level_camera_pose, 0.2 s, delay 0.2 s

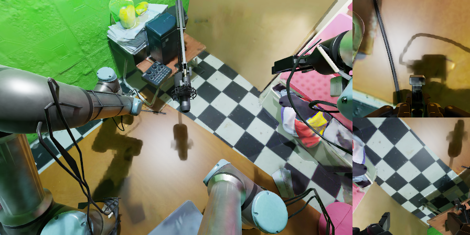R 344 356 333, -3 87 49, -100 1 -9, 87. L -285 872 470, -3 100 0, -37 -1 -93, 19. Camera 928, 4 90 43, 100 -4 0
R586589333497587549400501491087 L429718367497600500463499407019

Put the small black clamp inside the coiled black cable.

L404709383489599501463497407000
